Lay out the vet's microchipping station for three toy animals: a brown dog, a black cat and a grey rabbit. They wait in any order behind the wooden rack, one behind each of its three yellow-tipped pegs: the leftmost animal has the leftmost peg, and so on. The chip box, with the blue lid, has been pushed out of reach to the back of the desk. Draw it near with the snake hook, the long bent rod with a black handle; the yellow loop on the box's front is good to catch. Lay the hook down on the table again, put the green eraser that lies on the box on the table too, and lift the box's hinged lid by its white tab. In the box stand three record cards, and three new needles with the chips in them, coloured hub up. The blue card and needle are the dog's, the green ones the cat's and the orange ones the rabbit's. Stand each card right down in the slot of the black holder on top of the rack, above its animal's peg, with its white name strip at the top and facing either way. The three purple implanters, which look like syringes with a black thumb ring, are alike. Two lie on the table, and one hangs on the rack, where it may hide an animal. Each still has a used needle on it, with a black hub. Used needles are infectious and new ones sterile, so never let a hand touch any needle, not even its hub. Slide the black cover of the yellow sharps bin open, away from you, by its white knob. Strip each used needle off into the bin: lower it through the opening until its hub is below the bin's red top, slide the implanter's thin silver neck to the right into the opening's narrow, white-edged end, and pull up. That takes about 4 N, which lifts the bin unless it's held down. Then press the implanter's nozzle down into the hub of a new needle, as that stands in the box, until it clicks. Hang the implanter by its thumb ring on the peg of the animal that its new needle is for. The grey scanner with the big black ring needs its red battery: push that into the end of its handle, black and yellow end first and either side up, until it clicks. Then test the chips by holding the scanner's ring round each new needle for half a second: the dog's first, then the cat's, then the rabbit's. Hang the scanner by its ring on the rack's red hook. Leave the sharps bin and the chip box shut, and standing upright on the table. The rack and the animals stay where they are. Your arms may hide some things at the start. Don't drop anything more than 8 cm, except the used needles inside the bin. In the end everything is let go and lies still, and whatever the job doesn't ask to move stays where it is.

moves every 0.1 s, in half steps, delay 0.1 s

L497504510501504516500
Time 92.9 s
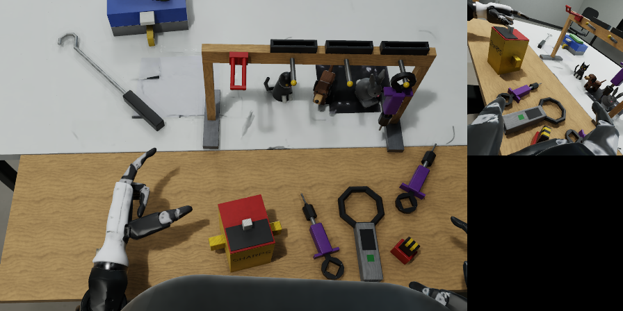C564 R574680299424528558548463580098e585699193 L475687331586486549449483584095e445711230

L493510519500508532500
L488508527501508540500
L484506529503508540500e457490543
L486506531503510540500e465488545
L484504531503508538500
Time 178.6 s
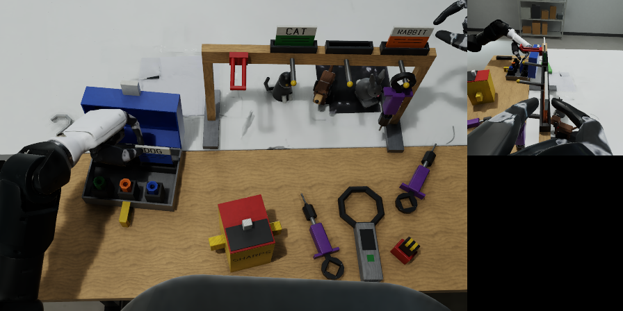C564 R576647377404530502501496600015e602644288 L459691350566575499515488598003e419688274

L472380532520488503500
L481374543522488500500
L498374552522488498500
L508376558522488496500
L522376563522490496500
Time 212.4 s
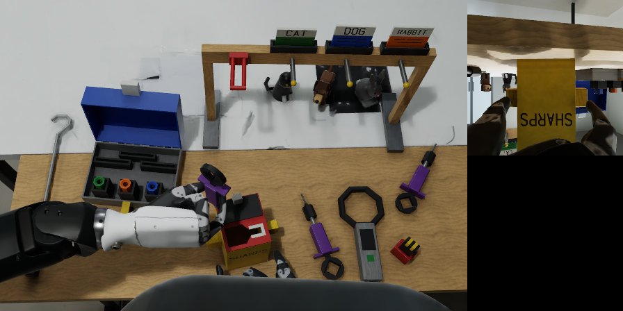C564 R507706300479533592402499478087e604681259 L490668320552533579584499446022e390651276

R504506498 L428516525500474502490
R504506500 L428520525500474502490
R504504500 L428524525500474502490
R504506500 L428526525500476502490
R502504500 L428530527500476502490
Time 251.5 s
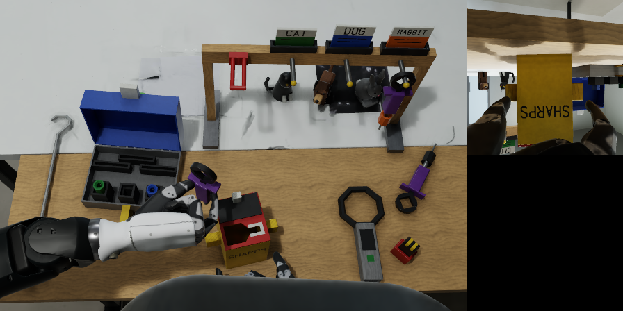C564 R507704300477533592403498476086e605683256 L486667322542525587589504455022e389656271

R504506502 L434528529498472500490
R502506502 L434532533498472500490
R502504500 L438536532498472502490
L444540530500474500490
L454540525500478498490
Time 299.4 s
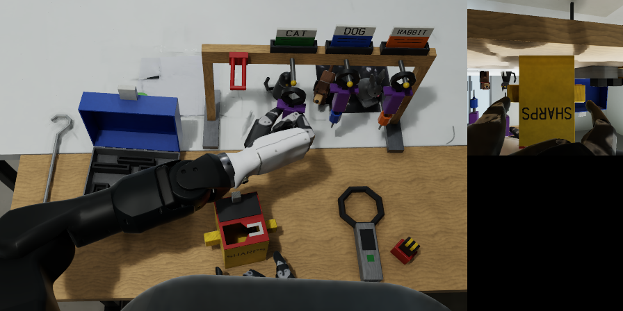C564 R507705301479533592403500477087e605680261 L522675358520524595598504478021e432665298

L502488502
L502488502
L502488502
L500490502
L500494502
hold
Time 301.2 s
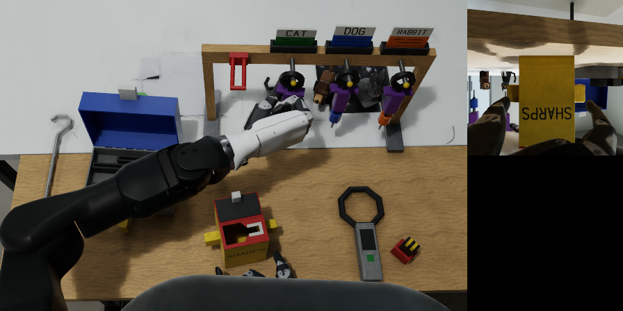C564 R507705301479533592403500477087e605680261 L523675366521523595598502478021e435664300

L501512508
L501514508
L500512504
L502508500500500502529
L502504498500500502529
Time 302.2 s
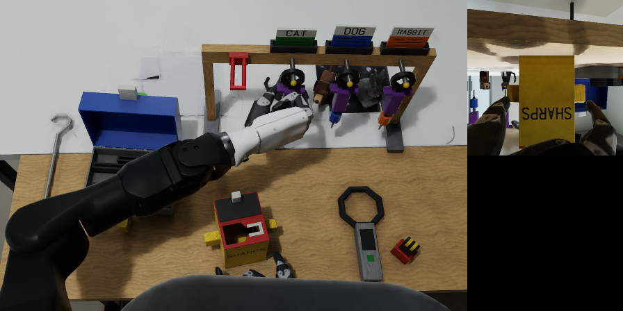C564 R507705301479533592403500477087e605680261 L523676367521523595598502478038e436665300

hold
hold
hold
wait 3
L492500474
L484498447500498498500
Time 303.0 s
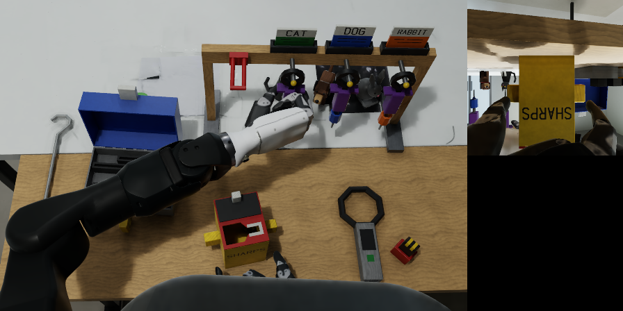C564 R507705301479533592403500477087e605680261 L523676366521523595598502478038e435665299

L470498438492494495500
L454500447485490491500
L443500462479486485500
L436502474473482480500
L435506482471478480500
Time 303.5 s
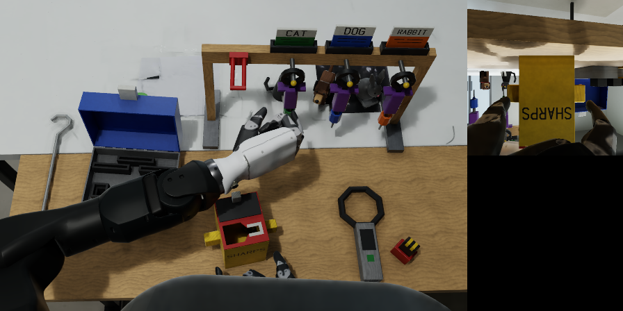C564 R507705301479533592403500477087e605680261 L515674355515533593599490487039e426668294

L435506484471478480500
L439506488470480478500
L439504492470480478500
L442504498470478478500
L444500500471478480500
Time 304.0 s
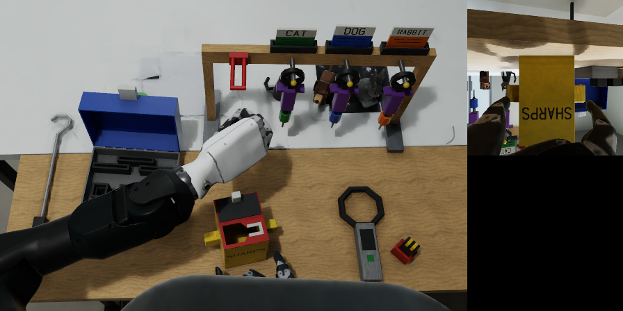C564 R507705301479533592403500477087e605680261 L501675352507554584596472510039e419671289

L444500504470480478500
L446498506472480478500
L445498510473478480496
L447498512471478480500
L447494516470478478500
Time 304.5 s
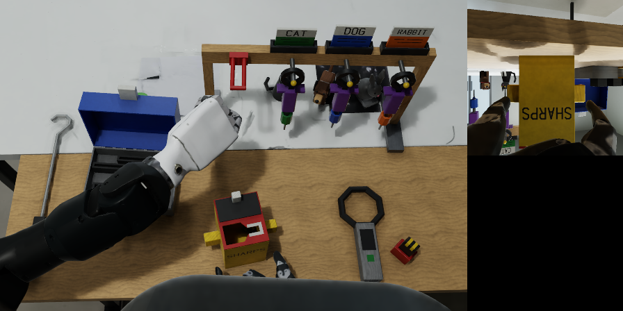C564 R507705301479533592403500477087e605680261 L490675354506573568586461534039e414672286

L447492518472478478500
L449492520473478480500
L449494520471478480500
L449492522473478480500
L450490524473478480500
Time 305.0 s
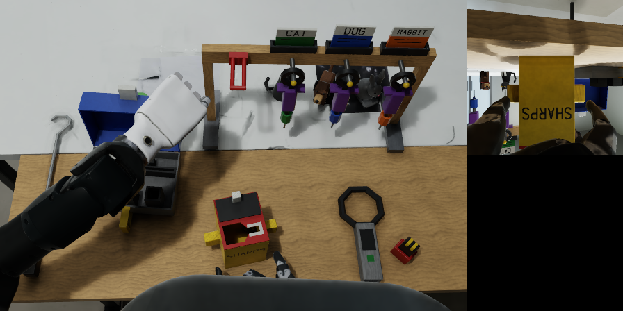C564 R507705301479533592403500477087e605680261 L479674357511587548571459558039e412670286

L450490524473478480494
L450488526473478480494
L452486525471478480500
L452486525471476480500
L452484527473476482500
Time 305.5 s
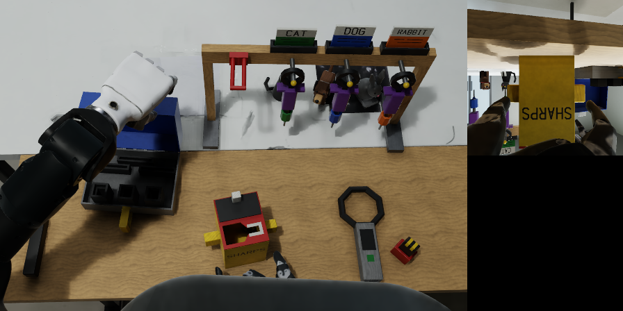C564 R507705301479533592403500477087e605680261 L468674361519595526552467579035e411667287

L454484525473478482500
L469486518483486487500
L473486516487488489500e507492510
L475492512483488489500e507492510
L475492514483486487500
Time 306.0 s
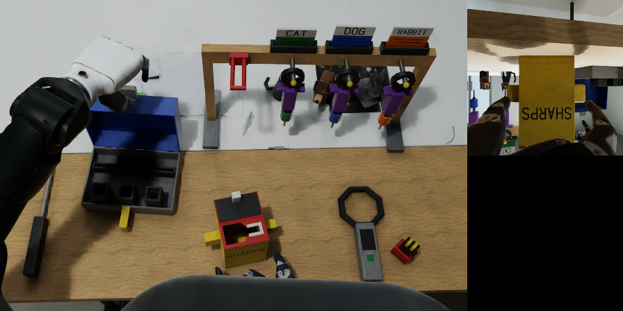C564 R507705301479533592403500477087e605680261 L459672365527596513538478590035e411663290

L487492509489492491500
L489490509491492493500
L488494507489492493500
L487492509487492491500
L487492509487492491500
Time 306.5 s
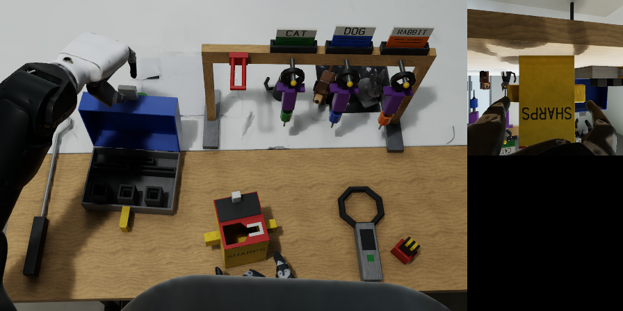C564 R507705301479533592403500477087e605680261 L456672367532595505531485594035e412661292

L487490511489492491500
L492490507491494493500
L496492504496496496500
L500494502e494490500
L502496500e492492499
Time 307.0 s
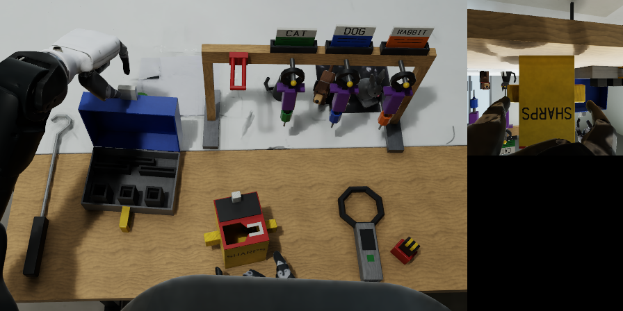C564 R507705301479533592403500477087e605680261 L454671368535594500527490596035e413659293

hold
L496494502
hold
hold
hold
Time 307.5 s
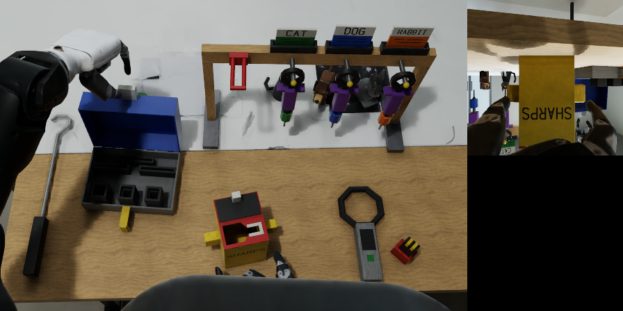C564 R507705301479533592403500477087e605680261 L454671368535594500527490596035e412658293

hold
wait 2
L502520500
L506536500
L506548500
L506558498498502502500
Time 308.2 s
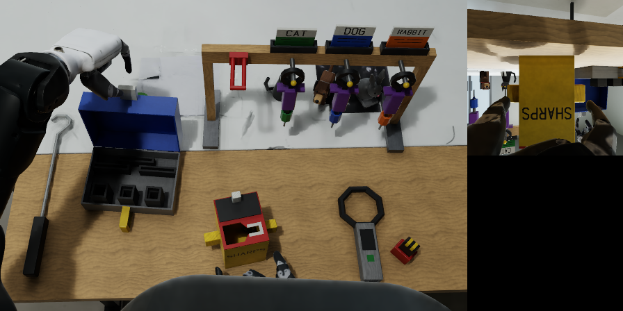C564 R507705301479533592403500477087e605680261 L455674369536593502526488596035e411660291

L500536468512500503500
L494514436526498504500
L492508440520500503500
L483522435518498505500
L485520431528494506500e488580421
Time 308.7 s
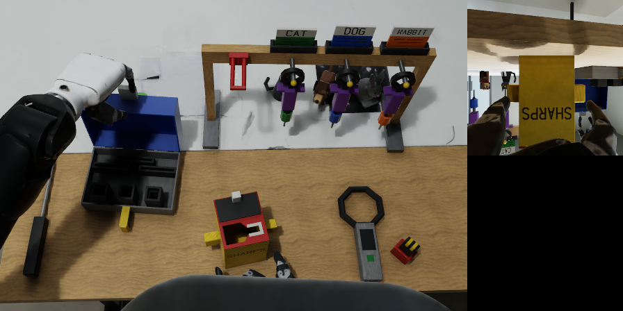C564 R507705301479533592403500477087e605680261 L455676360534592518526473593035e408670282

L492520438520498505500e503578434
L501542434516498499500
L503546428524496500500
L502540440516498501500
L500554438514496501500e534582405
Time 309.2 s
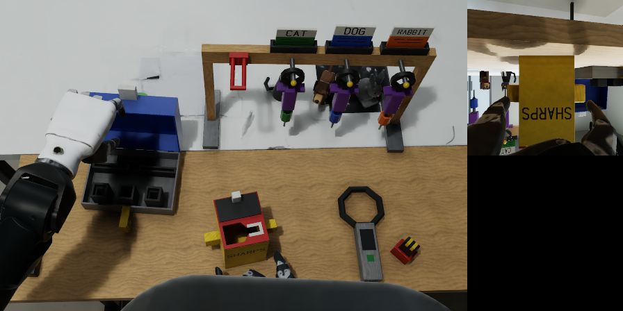C564 R507705301479533592403500477087e605680261 L454679346531587539524453585035e407685265

L494552438526492502500e550594382
L508554443514498497500
L506574443510496497505
L494566448526490500505e558562376
L499562454512494499500e557552400
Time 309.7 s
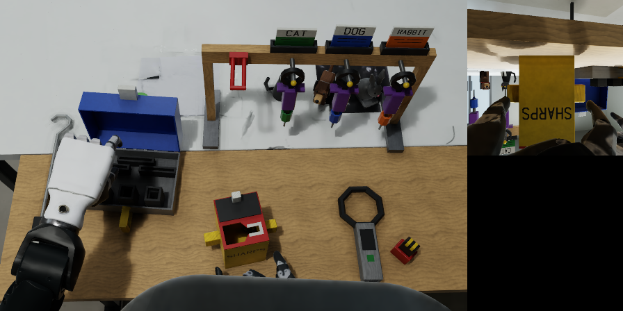C564 R507705301479533592403500477087e605680261 L452684338526572564522431569035e414699245

L503578454506494496500
L499568462522490498500
L499574458520490499505
L501582458508492497505
L496552448504494498500e545510425
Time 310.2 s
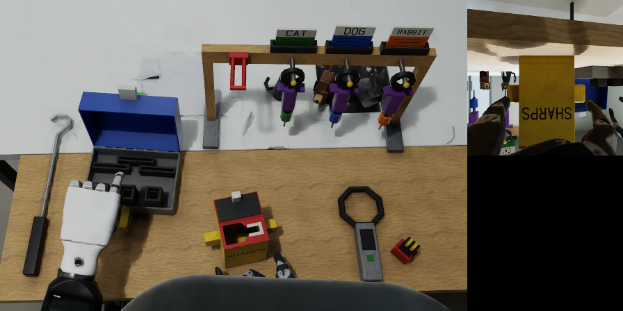C564 R507705301479533592403500477087e605680261 L453697330523561576517420558035e425706225

L496530442e535506427
L497516452
L496488446
L494462436
L495470452
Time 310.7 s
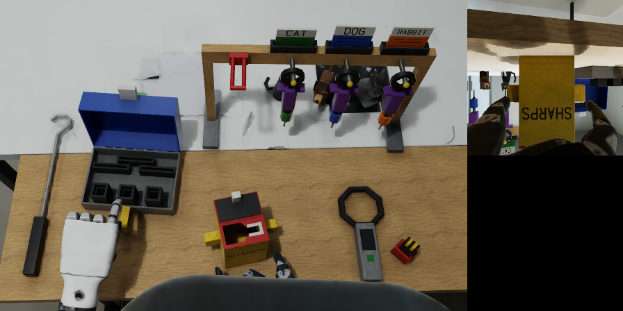C564 R507705301479533592403500477087e605680261 L452696318523560577515420558035e429707213

L496494478
L498508494e509500491
L498506496
L498506496
L500506496
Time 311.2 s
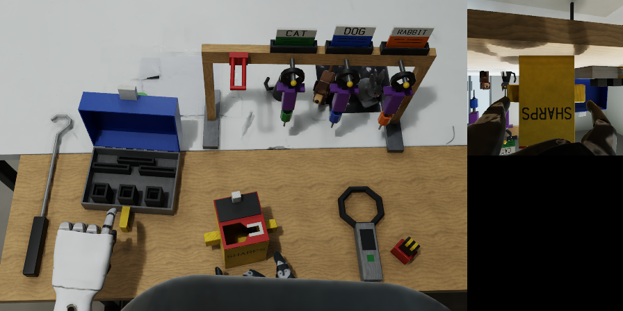C564 R507705301479533592403500477087e605680261 L452694316523560577516420558035e429706209

L500504498
hold
hold
hold
hold
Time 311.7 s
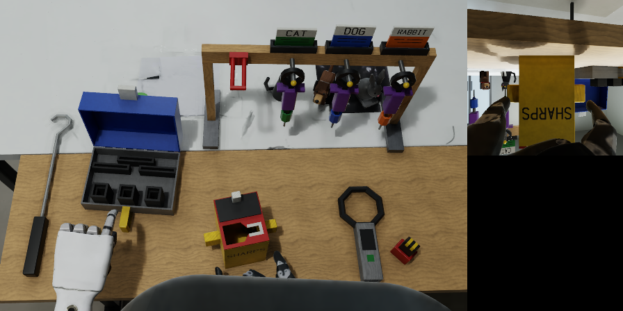C564 R507705301479533592403500477087e605680261 L452695315522561576516421559035e427705211

L499480516490508495500
L500460530477516488500
L499434544479522487500
L497424550481522491500
L494428555480522495500
L492428559478520496500
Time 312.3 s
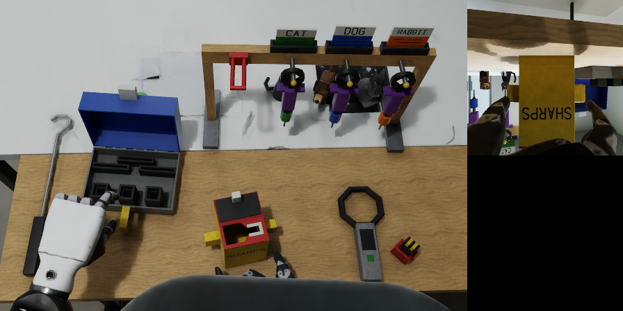C564 R507705301479533592403500477087e605680261 L452689321542575551518438576035e416702228

L492430563478518498500
L492432565476518498500
L493434567474518498500
L491434571474514500500e473424630
L493436575474512502496e480416624
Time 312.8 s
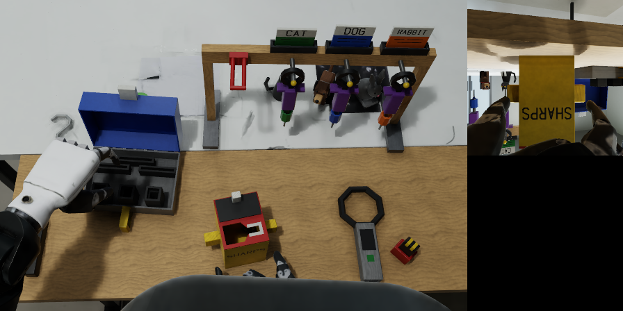C564 R507705301479533592403500477088e605680261 L451679333551584521529461588035e406689256

L499440574472512502500
L499444574470510502500
L501444576470508500500
L506450580468506500500e503388596
L508456582468504500500e508382592
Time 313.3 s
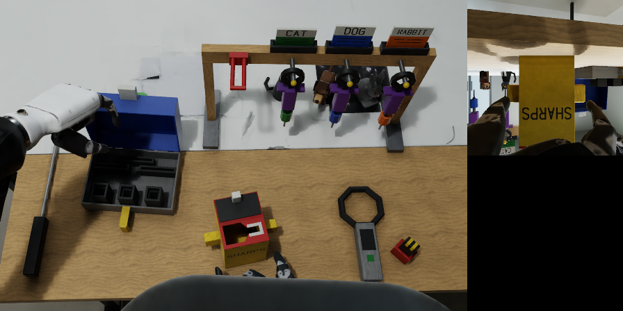C564 R507705301479533592403500477088e605680261 L453674348551585487538491592035e406670280

L498460584472498500500
L499462578478494496500
L510472559482496495500
L517484545485498493500e525438540
L517490537489498493500e516446529
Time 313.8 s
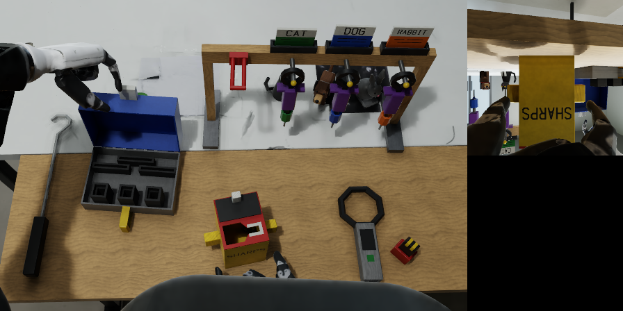C564 R507705301479533592403500477088e605680261 L453671362554579470536511593035e411653294

L500494536494494496500
L500490530496494496500
L508492522496496494500
L511494519496498494500
L509496517e511468513
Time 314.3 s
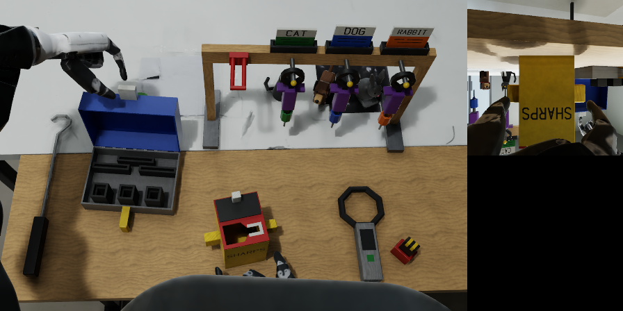C564 R507705301479533592403500477088e605680261 L452672368557576468532516593035e415646299

L509496517496498496500e511466513
L499494518
L499488516
L505490508
L504492504
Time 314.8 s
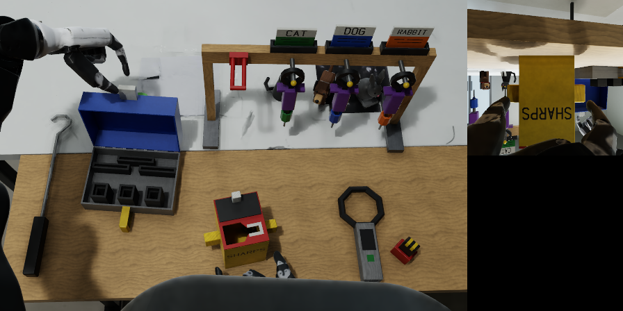C564 R507705301479533592403500477088e605680261 L453673370558574466531518593035e418642301

L502494502
L502494502
L502494504
L502496502
L502496502
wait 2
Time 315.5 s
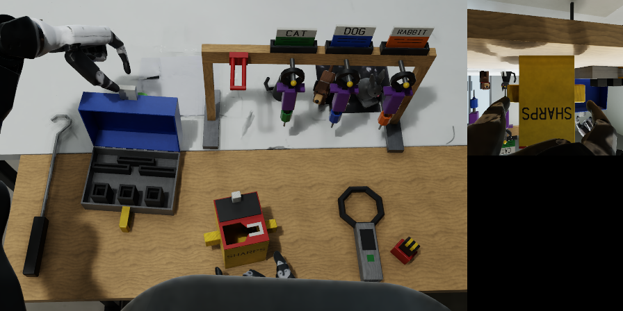C564 R507705301479533592403500477088e605680261 L453672371558574467531517593035e418643301

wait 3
L506522496
L509544491498500498500
L505552488
L499550486
L496526474508498499500
L495506462520498499500
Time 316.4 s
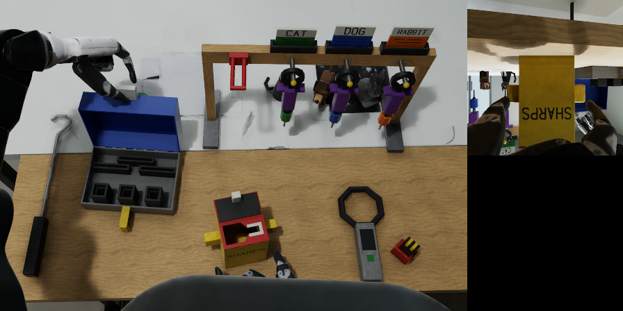C564 R507705301479533592403500477088e605680261 L456678369559574469532514594035e414648297

L484504447526500498500e413542430
L474514440526498500500e412540422
L471522430530498502500
L473526424532498500500
L473534422532496500500
